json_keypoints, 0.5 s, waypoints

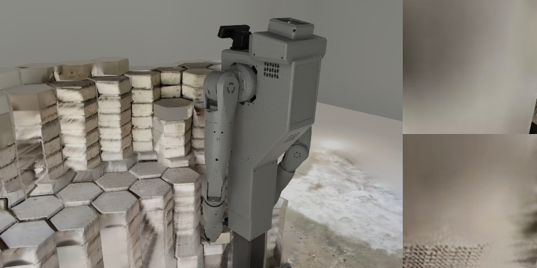R 303 -145 665, 72 64 -26, 28 7 96, 74. L 293 -6 657, 71 -65 -27, -39 -5 -92, 78. Camera -1037 1148 1836, 73 -59 -34, -63 -78 0
{"right": {"points": [216.1, -221.8, 695.8, 289.5, -148.0, 620.0, 315.6, -141.3, 709.6]}, "left": {"points": [207.5, 72.3, 689.7, 273.6, -7.9, 612.2, 312.1, -3.3, 702.2]}}

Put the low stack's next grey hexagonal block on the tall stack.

{"right": {"points": [215.6, -224.7, 702.3, 296.4, -148.8, 649.7, 309.0, -145.1, 699.9]}, "left": {"points": [206.5, 69.9, 698.0, 283.4, -10.7, 644.9, 302.8, -7.2, 698.7]}}
